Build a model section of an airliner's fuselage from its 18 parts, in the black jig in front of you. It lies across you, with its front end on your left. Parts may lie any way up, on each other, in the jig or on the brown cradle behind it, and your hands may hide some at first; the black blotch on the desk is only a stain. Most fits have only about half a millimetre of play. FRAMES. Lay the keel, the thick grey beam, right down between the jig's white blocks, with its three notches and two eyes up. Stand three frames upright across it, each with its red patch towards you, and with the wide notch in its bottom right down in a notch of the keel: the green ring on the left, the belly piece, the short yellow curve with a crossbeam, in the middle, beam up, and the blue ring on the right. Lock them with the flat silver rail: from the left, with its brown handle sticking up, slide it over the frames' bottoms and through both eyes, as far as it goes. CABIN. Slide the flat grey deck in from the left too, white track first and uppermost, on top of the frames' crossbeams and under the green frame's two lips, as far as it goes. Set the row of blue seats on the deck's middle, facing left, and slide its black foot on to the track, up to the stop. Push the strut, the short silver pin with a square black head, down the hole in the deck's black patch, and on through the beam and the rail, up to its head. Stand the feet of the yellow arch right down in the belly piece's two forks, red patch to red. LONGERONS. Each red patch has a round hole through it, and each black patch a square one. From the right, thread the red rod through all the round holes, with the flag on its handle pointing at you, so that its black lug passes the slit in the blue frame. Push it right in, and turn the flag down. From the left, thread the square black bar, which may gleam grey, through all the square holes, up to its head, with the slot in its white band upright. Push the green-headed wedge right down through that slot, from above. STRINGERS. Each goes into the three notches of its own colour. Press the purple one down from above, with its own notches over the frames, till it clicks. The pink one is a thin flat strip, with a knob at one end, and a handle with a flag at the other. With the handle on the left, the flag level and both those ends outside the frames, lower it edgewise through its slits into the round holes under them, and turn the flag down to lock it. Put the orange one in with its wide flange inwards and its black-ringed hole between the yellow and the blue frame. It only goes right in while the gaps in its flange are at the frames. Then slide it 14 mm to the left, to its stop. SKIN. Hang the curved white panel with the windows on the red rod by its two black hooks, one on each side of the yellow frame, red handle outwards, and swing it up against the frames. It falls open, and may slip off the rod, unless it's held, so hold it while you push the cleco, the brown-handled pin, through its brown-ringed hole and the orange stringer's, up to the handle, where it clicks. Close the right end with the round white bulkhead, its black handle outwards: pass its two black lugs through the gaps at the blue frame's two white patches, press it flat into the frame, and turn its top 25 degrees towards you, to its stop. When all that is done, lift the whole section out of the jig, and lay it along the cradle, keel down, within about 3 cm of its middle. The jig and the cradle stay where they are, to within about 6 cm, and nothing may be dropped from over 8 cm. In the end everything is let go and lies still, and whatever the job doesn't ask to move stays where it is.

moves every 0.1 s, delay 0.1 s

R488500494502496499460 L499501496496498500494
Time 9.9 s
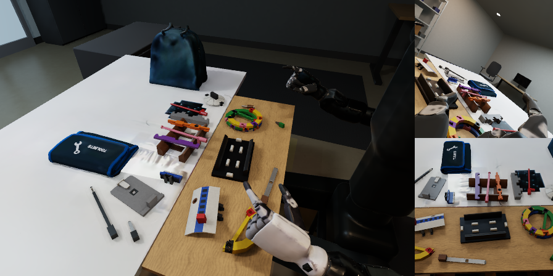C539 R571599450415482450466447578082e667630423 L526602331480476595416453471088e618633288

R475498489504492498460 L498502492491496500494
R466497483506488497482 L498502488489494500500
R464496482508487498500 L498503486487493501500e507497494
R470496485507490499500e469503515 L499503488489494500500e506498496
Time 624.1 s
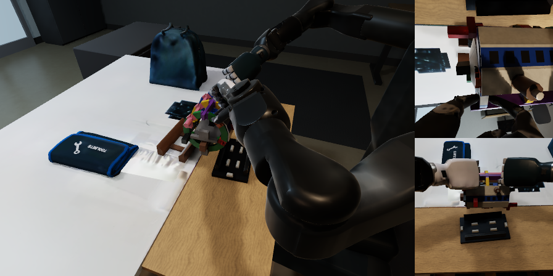C539 R508597419430571504481486403010e590550476 L496597389437574524536500593009e523557292

R467492514500503502495 L464494518501502501495e493478525
R467492514499504502495e483489485 L463491518500502502495
R465490515499504502495e481487482 L462490519500502502495
R469489513501503502495 L467492516
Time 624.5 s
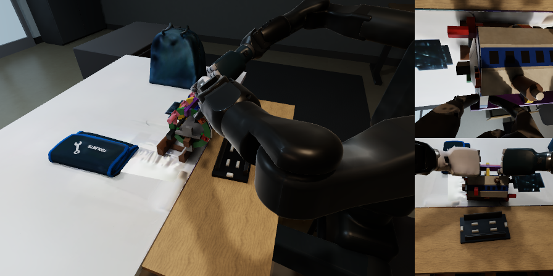C539 R497598424431572506477486404010e585550471 L484597395439575527540500591009e521553301

R473495511501503502495 L471497515501500502495e497488528
R477502510500503501495 L476504513501502502495e498489527
R481504508 L479503511
R488506504e491498490 L487505508
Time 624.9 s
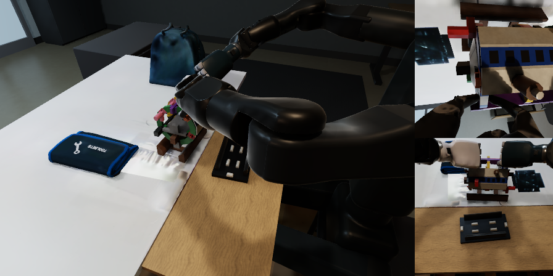C539 R489599428431572509474486404010e580549466 L475599399439574528542500591009e520551310

R494508502e494496493 L494508506
R497507501 L497509504e500496508
R497504500 L497507503e500492508
R496500500 L496501502
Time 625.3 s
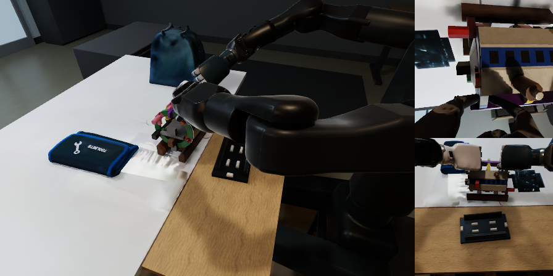C539 R488604428432572509474487404010e578550464 L474605399440575528542500591009e520551313

R496500500 L497498503
R497501500e497496496 L497500503
R497502500e497495496 L497502503e500494507
R497502501 L498504503e500493508
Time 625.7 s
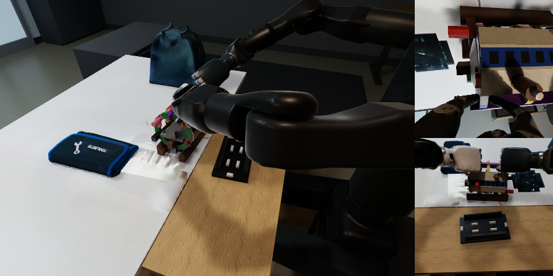C539 R488606428431572509474487404010e577551463 L474607399439574528542500591009e520550314

R497499500 L497499502
R498497500 L498497503
R499497500 L499496503
R499497500 L499496503
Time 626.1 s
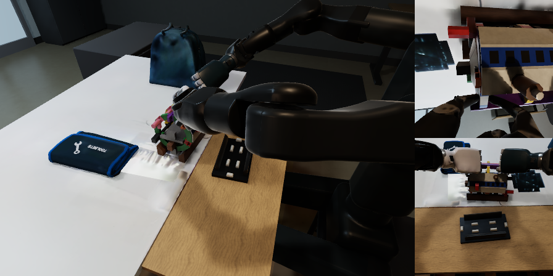C539 R487607428431572509474487404010e576550462 L474607400439574528542500591009e520549316

R498497500 L499496503
R498497501 L499496504
R499497500 L499496503
R499497500 L499497502
R499497500 L499497502
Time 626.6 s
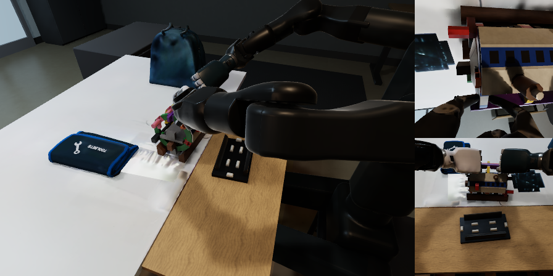C539 R487607429431571509473487405010e576551462 L473607400438573528542500591009e520549316

R499497499 L500498502
R499497499 L500498501
R499498499
R499498499
R499498499
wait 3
R500501499 L500502500
R500503499 L500504500
R500504499 L500505500
R501506500 L500507500
R501507500 L500508499e500497506
R501508500 L500508499e500496506
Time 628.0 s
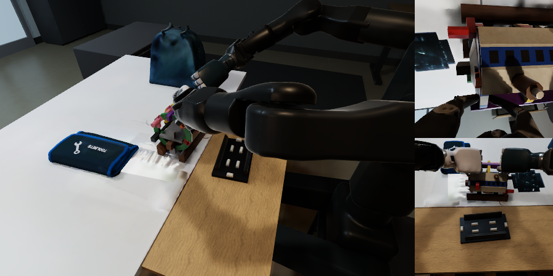C539 R487607429430571509473486405010e576551462 L473608400438573529541499591009e520549316

R500508500e497499496 L500507498
R501508501e497498496 L500507498
R501508501 L500509498
R501509501 L500510498
